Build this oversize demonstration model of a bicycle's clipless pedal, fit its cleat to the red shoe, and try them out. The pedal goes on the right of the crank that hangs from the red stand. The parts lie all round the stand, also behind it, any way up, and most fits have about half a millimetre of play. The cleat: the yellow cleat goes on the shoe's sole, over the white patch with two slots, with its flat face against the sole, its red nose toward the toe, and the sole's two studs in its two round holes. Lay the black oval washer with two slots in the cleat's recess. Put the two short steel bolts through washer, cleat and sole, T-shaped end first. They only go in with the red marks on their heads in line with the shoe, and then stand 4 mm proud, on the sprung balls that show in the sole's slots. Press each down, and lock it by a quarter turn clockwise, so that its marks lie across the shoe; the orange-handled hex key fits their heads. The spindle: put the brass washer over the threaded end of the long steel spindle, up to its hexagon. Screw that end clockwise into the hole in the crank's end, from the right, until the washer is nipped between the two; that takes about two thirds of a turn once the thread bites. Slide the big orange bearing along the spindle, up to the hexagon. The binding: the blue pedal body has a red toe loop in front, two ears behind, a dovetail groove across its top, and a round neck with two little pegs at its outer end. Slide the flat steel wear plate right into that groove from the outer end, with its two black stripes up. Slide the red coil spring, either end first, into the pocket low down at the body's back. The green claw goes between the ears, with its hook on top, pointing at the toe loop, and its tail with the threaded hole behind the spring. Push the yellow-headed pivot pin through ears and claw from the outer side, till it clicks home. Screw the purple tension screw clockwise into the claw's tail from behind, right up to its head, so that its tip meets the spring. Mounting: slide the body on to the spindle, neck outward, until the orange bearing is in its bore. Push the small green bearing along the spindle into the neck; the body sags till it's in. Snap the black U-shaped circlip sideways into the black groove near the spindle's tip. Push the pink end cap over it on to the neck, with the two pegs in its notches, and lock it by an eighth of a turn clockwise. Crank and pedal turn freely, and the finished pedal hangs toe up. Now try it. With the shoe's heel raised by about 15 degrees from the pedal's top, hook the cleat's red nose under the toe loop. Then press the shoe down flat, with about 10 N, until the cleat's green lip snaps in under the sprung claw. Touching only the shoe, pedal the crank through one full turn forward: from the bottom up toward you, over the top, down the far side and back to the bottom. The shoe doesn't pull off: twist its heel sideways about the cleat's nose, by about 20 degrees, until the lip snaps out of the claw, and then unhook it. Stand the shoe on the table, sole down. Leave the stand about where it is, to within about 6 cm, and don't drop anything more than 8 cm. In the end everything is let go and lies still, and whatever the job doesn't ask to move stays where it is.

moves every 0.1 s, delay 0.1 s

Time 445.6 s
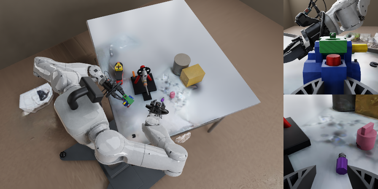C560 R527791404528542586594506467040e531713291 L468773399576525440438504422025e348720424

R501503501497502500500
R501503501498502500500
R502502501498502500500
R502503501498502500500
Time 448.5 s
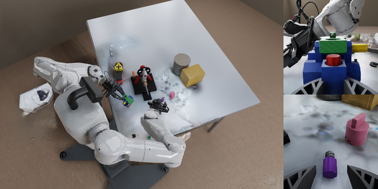C560 R532797408539550577589500455040e531715301 L468773399576525440438504422025e348720424

R501502504
R500501503
R501501503
R501501503
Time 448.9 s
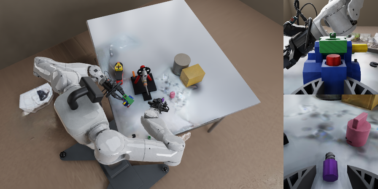C560 R533798410539550577589499455040e531716302 L468773399576525440438504422025e348720424

R501501503
R500501503
R501502503
R501502503
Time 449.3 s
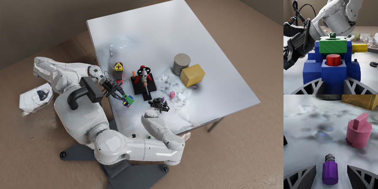C560 R533799411539550577589499455040e531716303 L468773399576525440438504422025e348720424

R501501503
R500501503
R500501503
R501501503
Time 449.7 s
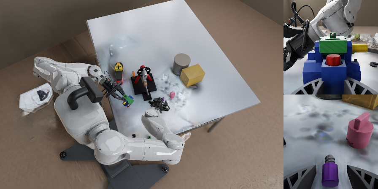C560 R534799412539550577589499455040e531717304 L468773399576525440438504422025e348720424

R501501503
R501501503
R500500502
hold
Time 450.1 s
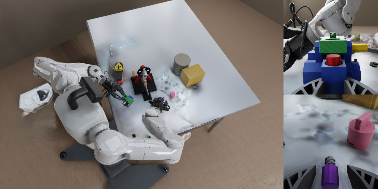C560 R534800413539550577589499455040e530717305 L468773399576525440438504422025e348720424

R499500501500500501460
R499500501500500501460
R500500500500500500474
R500500500500500500482
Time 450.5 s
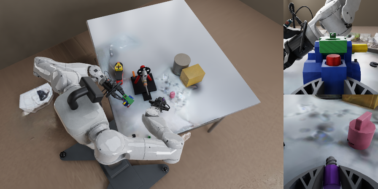C560 R534800413539550577589500455019e530717305 L468773399576525440438504422025e348720424

R500500500500500500482
R500500500500500500482
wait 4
R500495500
R500491500
R500482501501498496490
R501477500501496493490
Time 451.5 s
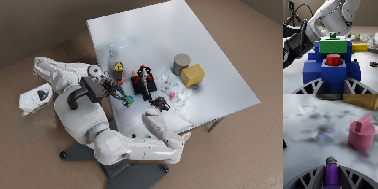C560 R534798413539550577589499455019e531716304 L468773399576525440438504422025e348720424

R501478499501494489490
R503479499501493485490
R501481499501492484490
R501481499502491484490
